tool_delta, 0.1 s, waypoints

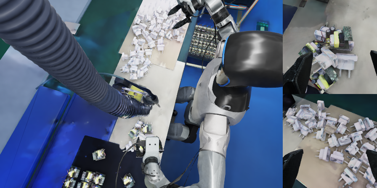R 149 584 572, -78 59 -18, -17 7 98, 82. L 28 677 21, -7 66 74, 100 9 1, 71. Camera 758, 0 95 32, 100 0 0

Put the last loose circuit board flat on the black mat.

L499501528500500499501
